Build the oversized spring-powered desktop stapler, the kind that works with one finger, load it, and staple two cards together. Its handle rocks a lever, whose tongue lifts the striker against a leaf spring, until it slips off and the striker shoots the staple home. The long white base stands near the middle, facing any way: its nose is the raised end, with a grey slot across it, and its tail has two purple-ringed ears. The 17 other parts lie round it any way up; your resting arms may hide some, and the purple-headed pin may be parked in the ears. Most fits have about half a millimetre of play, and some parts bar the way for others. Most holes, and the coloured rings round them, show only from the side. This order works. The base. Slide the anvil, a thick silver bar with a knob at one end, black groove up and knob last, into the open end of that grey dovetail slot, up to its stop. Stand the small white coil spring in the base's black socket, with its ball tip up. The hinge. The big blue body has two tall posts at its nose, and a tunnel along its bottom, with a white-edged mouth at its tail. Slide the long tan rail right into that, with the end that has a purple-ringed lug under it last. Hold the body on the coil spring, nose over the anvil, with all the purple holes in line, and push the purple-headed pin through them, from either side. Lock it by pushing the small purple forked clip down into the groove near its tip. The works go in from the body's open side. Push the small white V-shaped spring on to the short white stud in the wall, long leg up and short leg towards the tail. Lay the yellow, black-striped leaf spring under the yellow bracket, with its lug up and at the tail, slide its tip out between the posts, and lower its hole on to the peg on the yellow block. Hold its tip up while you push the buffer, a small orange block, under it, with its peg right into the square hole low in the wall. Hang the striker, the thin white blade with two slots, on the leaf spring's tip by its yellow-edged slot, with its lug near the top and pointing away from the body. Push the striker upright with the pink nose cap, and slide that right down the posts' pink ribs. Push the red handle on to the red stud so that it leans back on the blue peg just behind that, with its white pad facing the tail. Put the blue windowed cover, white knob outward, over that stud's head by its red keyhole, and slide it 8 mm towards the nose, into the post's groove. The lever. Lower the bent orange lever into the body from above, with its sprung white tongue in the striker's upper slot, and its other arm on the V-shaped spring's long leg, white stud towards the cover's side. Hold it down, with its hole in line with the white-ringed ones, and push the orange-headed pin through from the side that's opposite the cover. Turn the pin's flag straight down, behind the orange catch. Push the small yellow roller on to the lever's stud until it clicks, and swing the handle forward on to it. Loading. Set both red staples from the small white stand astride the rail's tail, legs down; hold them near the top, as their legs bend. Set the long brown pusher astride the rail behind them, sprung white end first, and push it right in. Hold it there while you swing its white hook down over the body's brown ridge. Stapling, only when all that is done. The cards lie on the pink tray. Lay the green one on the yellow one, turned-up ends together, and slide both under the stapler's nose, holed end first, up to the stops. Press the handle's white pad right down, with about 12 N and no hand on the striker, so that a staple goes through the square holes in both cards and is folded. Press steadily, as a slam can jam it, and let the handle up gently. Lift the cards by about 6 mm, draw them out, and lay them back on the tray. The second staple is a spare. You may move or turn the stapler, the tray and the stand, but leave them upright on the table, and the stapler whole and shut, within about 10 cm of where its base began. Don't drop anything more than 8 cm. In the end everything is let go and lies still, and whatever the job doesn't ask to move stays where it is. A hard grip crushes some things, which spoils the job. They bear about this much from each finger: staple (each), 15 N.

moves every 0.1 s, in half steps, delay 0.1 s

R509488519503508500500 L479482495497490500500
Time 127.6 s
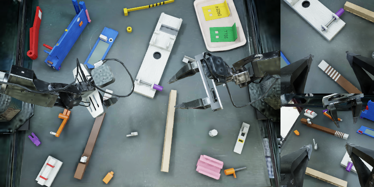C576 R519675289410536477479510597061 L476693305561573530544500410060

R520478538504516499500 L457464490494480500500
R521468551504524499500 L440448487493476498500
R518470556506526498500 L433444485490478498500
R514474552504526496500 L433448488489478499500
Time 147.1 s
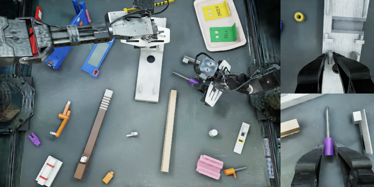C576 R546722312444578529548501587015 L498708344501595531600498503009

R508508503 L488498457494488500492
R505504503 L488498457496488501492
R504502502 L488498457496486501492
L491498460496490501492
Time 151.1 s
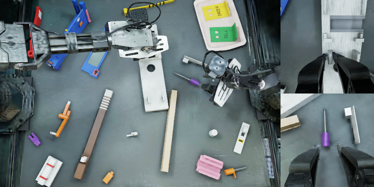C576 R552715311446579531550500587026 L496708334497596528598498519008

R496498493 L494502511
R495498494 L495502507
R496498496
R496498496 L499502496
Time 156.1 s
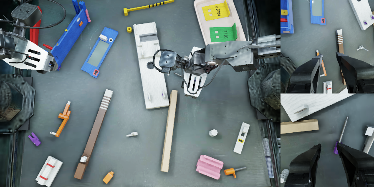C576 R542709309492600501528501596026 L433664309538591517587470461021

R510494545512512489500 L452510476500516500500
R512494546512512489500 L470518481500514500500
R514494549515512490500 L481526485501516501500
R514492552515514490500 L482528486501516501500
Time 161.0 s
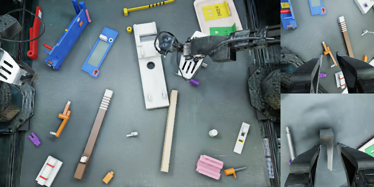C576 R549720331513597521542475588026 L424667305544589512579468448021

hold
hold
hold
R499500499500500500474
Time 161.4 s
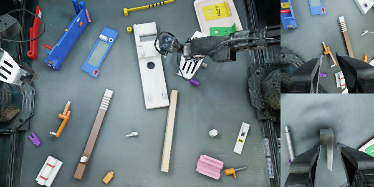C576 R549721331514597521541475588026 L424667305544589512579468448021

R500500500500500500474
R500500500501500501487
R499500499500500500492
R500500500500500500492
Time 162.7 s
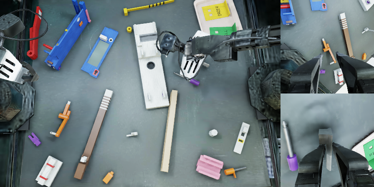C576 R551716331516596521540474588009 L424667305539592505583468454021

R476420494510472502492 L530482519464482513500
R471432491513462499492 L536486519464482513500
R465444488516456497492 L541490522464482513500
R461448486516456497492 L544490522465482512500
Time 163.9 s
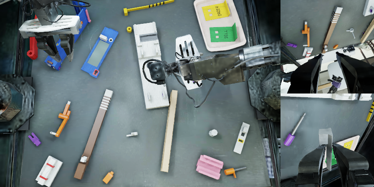C576 R538695328503586552472451583009 L446668314518586452598482504021

R453470480519458491492 L554492527464480508500
R453470480519460494492 L555490526464480508500
R453470477519460494492 L555490526463480506500
R450470477520460493492 L557488527463480506500
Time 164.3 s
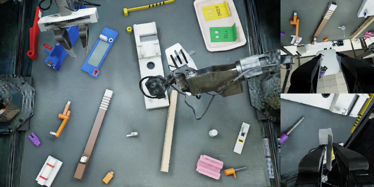C576 R531691326495580560450446568009 L455669318518575436598492518021

R452470479520460493492 L555488529463480506500
R452470479520460493492 L555486526464480505500
R452472479522460491492 L555484526463480504500
R450472477523460493492 L557484527463480504500
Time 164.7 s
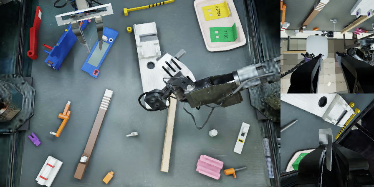C576 R524687324485573567433443547009 L465670321521559422595505530021

R450470477523460493492 L555482526463480504500
R450472477523460493492 L555482526463480501500
R450472480522462494492 L554480524463480501500
R450474477523462496492 L554480524463480501500
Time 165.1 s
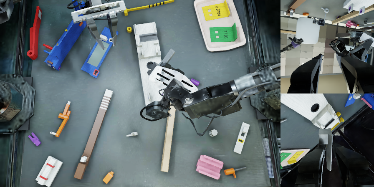C576 R516684321474565572420444522009 L475671325528542413591519538021

R452474479524462494492 L553478520462480499500
R450474480526462493492 L553474517463480498500
R464478484517474498492 L533474513475486496500
R465478485516476499492 L529472509476488494500
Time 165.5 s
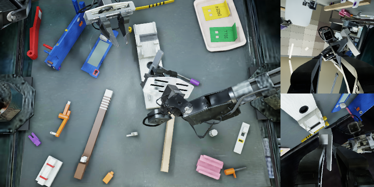C576 R509681319463557573416446499009 L484672327536524410585531542021

R465480488517474498492 L532470509475486496500
R470484487517476495492 L528472504478488496500
R472486493519478497492 L524470500479490495500
R475488493519478497492 L519468494482490495500
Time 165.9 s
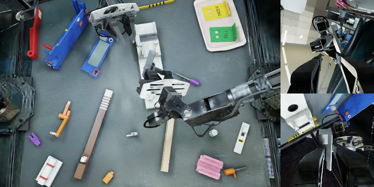C576 R504679318455551573415449483009 L489672329542511410582537543021

R476490494517478495492 L516470491485490495500
R482492495513484496492 L510472491488494495500
R483494499513484496492 L503474495492496497500
R484496503514484498492 L500474497495498497500
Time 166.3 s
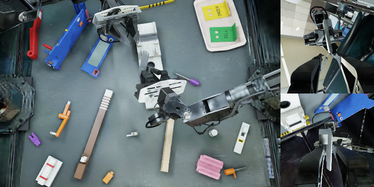C576 R500678318448547572417453470009 L491672328546505411581540544021

R483498507516482497492 L499472499
R487496506511488498492 L499472499
R493494507507494499492 L497472497
R497494505 L497476497
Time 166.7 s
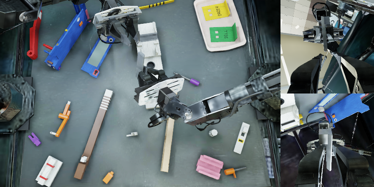C576 R497679318443544570419456461009 L491671328546503411580541543021

R497492505 L496478498
R498492504 L499480499
R498494504 L499488499
R498494504 L500494500
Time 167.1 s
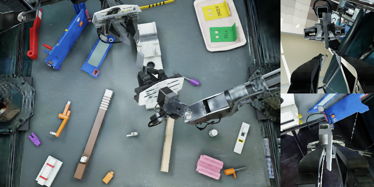C576 R497678318443543570419457460009 L491669327546503411581540543021

R498494504
R499496501
hold
R499496499
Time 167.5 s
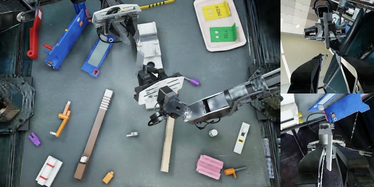C576 R497678318443543570419457460009 L491668327546503411581540543021

R499496499
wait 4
L505500488
L511500477499500499500
L518502463
L519502461
L513502472
L510502478
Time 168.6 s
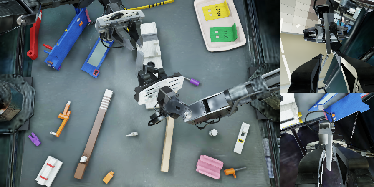C576 R497678318443543570419457460009 L494668321545502411581540542021

L510504481
L510504481
L510504481
L508502485
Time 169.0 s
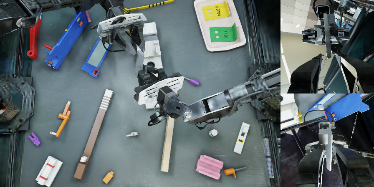C576 R497678318443543570419457460009 L495668318546502411581540543021

L506502486
L508502485
L508504485
L503502489
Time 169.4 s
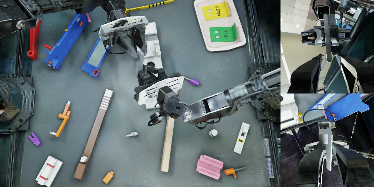C576 R497678318443543570419457460009 L497668316546502411581540543021

L502502496
L500504500
L500504500
L500504500
L499504501
hold
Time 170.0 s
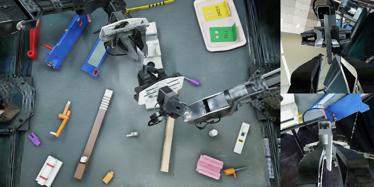C576 R497678318443543570419457460009 L497668316546502411581540543021

hold
hold
hold
L501502499499500499479
L501502499499500499479
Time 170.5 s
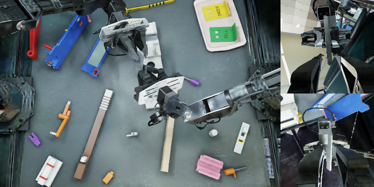C576 R497678318443543570419457461009 L497668315546502411581539543010

L500500500500500500490
L501502501500498500492
L501502501500498500492
L501502501500500500492
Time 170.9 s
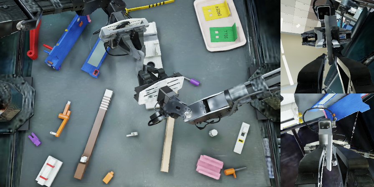C576 R497678318443543570419457461009 L497668315546502411581539543008

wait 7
R499498499501500501514
R499498499501500501513
R500502500500500500511
R503506500
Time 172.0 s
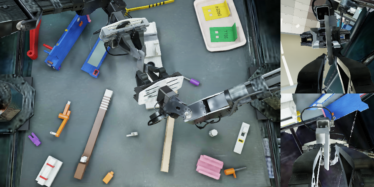C576 R497677318442542570419457459020 L497668316546502411581539544008

R514496485
R524486470
R535472452497502500500
R547470439496500498500
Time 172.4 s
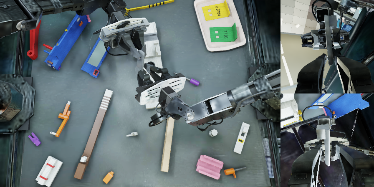C576 R500675315444542571419456462021 L497668316546502411581539543008

R538480453
R531478475485510498500
R530476492473518497500
R524464503466522501500 L491488514512500495492
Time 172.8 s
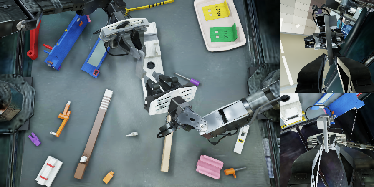C576 R506670309447548570417453469021 L497668316546502411581539543008

R516460512463524504500 L481478527522500491492
R508462525463524504500 L472466535534500484492
R507464532461524505500 L466452541541500480492
R502462536461522508500 L467448535544502477492
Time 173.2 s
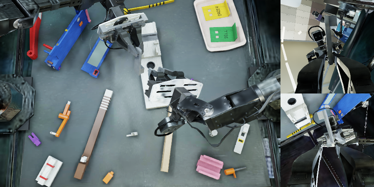C576 R509663313454561564416446492021 L494667319545512412584527547008

R499462538461520511500 L469448528547502477492
R496462541461518513500 L470450524545502479492
R493464541462518515500 L469450522545502479492
R492462542462518518500 L470450521545502479492
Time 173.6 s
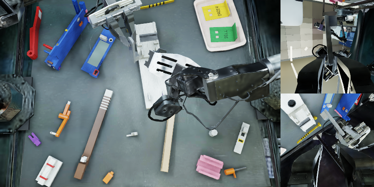C576 R510657321457571555421441514021 L489662323545528415588505548008

R489462542463518519500 L472452522545502479492
R485462543463516522500 L472454520547504477492
R485464543465514523500 L473454521547502477492
R483464544464514526500 L473454518547502477492
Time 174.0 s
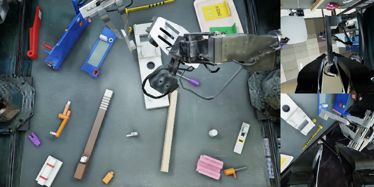C576 R509651329453576544431437535021 L484657325546543422589483543008

R480466544466516528500 L473452518547502477492
R478468544468516531500 L475454517545504479492
R478470544468514531500 L478454517546504480492
R475474541470512532500 L478456514546504480492
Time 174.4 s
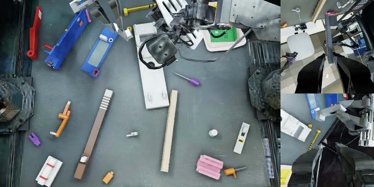C576 R507646337444575536446434552021 L480652327549556433587464533008

R472476541472514535500 L479458513548504479492
R467490532475512533500 L481458512548506479492
R466506525477512528500 L482462513546506480492
R477516513483508517500 L484464512546506480492
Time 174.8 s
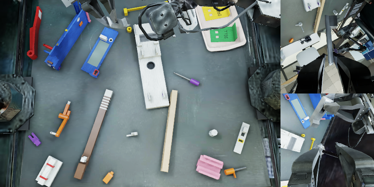C576 R502642343432567531463433564021 L477648330553566446583448518008

R487520504488504508500 L487466509548506482492
R493520495493500501500 L488472505548506482492
R493518495494500500500 L490478504546508483492
R495518497 L494490502546506486492
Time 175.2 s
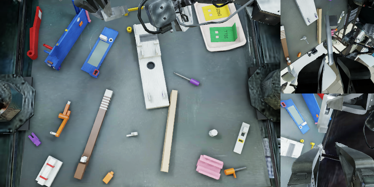C576 R501642344430565530466433566021 L476644332558572463578437499008

R494518500 L497500503546506486492
R496516498 L503508500538506488492
R497512500 L504516502526504493492
R497506500 L506516500517502495492
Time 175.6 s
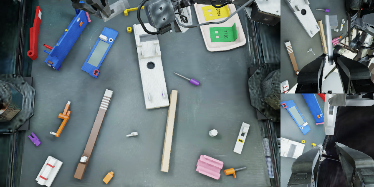C576 R501644343430565529466434567021 L476645333562575476573434483008

R499504501 L506516500517502495492
L506516500517502495492
L503512500513502496492
L501506501509500498492
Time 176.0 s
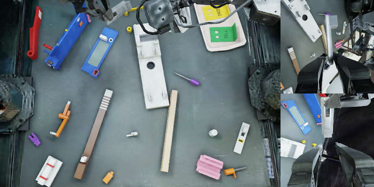C576 R500644343430566529466435567021 L477647333563575480572434477008

L497500503507500499492
L497498503506500498492
L498500504
hold
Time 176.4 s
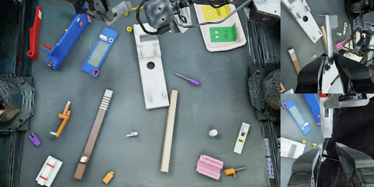C576 R500644343430566529466435568021 L477647333563575481572434477008

hold
hold
hold
hold
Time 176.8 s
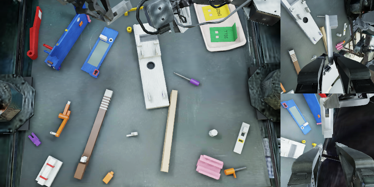C576 R500644344430566529466435568021 L477648333564575482571434476008

hold
R490508504501498501513
R480518507504496502513
R472522511503496503508
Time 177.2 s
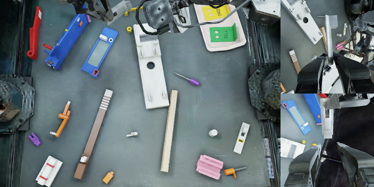C576 R499646344430565529466434567033 L477648333564575482571434476008

R471524512503496503500
R478514509
R483514507
R483512507
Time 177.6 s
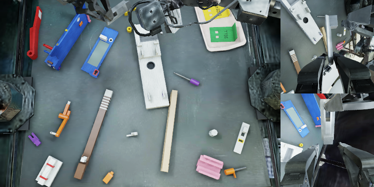C576 R495649346429564528465433565034 L477648333564575482571434476008

R484512506
R486506505
R487500504
R486498505
